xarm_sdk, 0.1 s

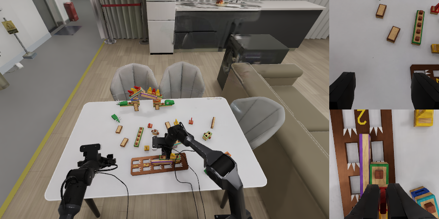R 354 7 105, 3 27 -96, 100 -1 3, 5. L 269 301 233, 68 3 -73, 4 -100 -1, 60. Camera -68 23 907, 69 -3 -72, -5 -100 0
right.set_servo_cartesian([353.9, 7.0, 104.7, 178.1, -15.6, 90.0])
right.set_gripper_position(55)
left.set_servo_cartesian([269.3, 301.5, 233.5, -179.0, -42.9, 1.4])
left.set_gripper_position(634)

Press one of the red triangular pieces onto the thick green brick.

right.set_servo_cartesian([351.5, 4.4, 92.8, 180.2, -15.1, 89.0])
right.set_gripper_position(0)
left.set_servo_cartesian([269.1, 301.4, 233.7, -179.0, -42.8, 1.4])
